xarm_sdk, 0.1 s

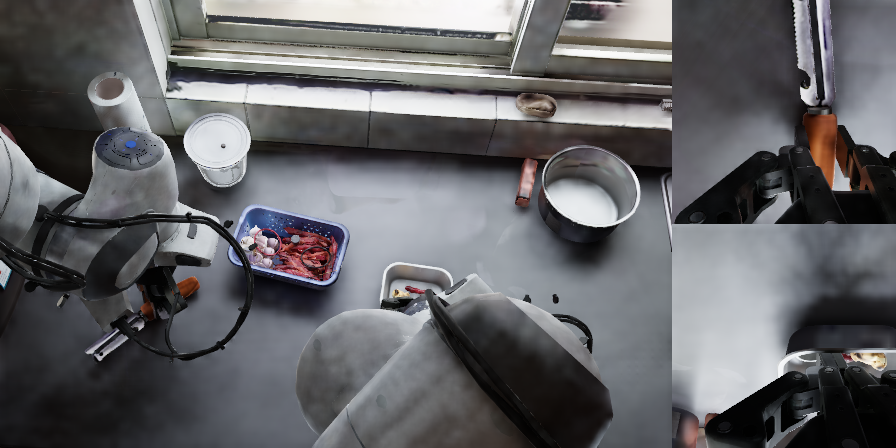R 406 -127 26, 59 -4 -81, 7 100 0, 3. L 376 253 24, -11 12 -99, 72 69 0, 24. Camera 3 -32 966, 48 4 -87, 8 -100 0
right.set_servo_cartesian([406.1, -127.0, 26.0, 179.9, 36.0, 176.0])
right.set_gripper_position(26)
left.set_servo_cartesian([376.2, 252.6, 24.4, 179.9, -9.2, 133.9])
left.set_gripper_position(234)

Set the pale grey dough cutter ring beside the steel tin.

right.set_servo_cartesian([406.1, -127.0, 26.0, 179.8, 36.0, 175.9])
right.set_gripper_position(3)
left.set_servo_cartesian([376.2, 252.8, 24.4, 179.9, -9.2, 133.9])
left.set_gripper_position(0)
